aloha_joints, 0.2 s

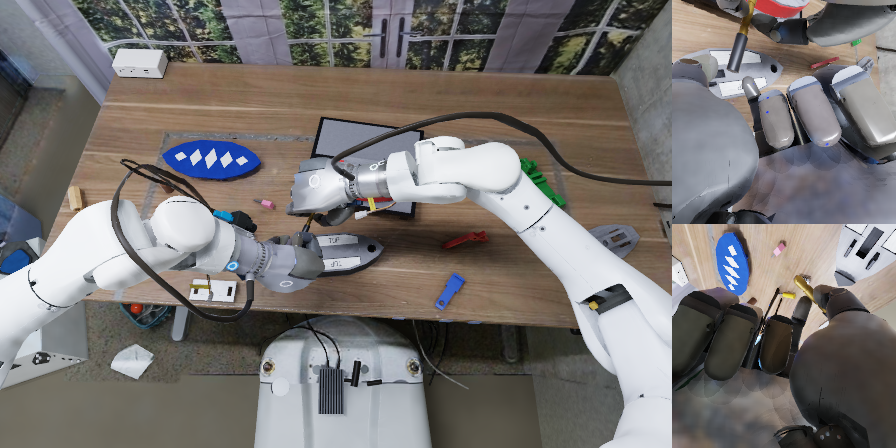R joints -16 -41 -46 -106 -44 47 29, 450 48 186, 24 11 -96, -40 -89 -20, 4, tips -59 -156 222, -59 -169 222, -31 -144 132, -12 -150 120, 3 -158 114. L joints 24 60 33 -145 121 -72 29, 395 73 185, 82 -15 -55, -35 -89 -29, 28, tips -67 146 221, -66 184 222, -29 146 128, -12 151 120, 5 160 111. Camera 121 -9 855, 42 1 -91, 0 -100 -2
[0.427, 1.045, 0.582, -2.538, 2.109, -1.250, 0.500, 0.29, -0.067, 0.146, 0.221, -0.066, 0.184, 0.222, -0.029, 0.146, 0.128, -0.012, 0.151, 0.120, 0.005, 0.160, 0.111, -0.271, -0.720, -0.797, -1.856, -0.774, 0.820, 0.501, 0.05, -0.059, -0.156, 0.222, -0.059, -0.169, 0.222, -0.031, -0.144, 0.132, -0.012, -0.150, 0.120, 0.003, -0.158, 0.114]

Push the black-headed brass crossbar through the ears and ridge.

[0.324, 0.989, 0.717, -2.523, 2.057, -1.301, 0.341, 0.20, -0.065, 0.149, 0.220, -0.065, 0.180, 0.221, -0.029, 0.146, 0.128, -0.012, 0.151, 0.121, 0.005, 0.160, 0.111, -0.271, -0.720, -0.797, -1.856, -0.774, 0.820, 0.501, 0.00, -0.059, -0.156, 0.222, -0.059, -0.169, 0.222, -0.031, -0.144, 0.132, -0.012, -0.150, 0.120, 0.003, -0.158, 0.114]
